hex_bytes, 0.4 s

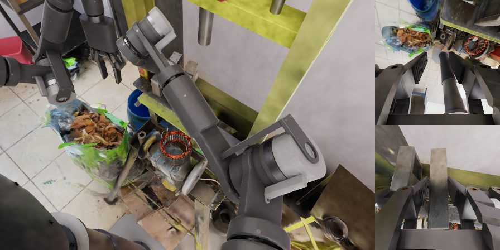R -12 585 535, 30 80 52, 88 -1 -48, 33. L -240 562 515, -5 99 -13, 92 0 -39, 43. Camera 1654, 0 86 51, 100 0 0

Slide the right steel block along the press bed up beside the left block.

8027CD8047EF7FF826FFF800800800800800800656
